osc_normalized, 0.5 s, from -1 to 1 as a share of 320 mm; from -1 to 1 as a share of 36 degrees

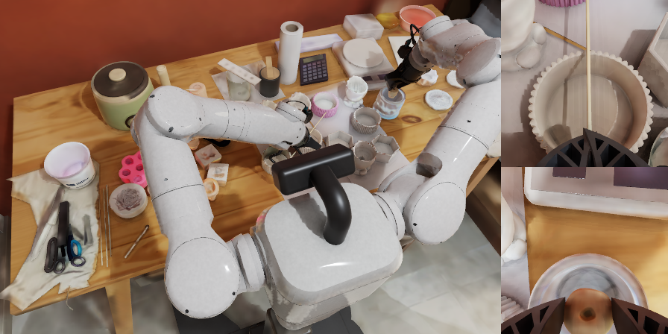R 472 -546 102, 31 -1 -95, -5 -100 -1, 30. L 402 -190 58, 34 -46 -82, -81 -59 0, 2. Camera -187 190 931, 52 -18 -83, -33 -94 0

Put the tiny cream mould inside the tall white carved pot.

[-0.001, 0.001, -0.116, -0.008, 0.007, 0.003, 0.05, -0.001, -0.002, -0.001, 0.004, -0.004, -0.003, 0.63]
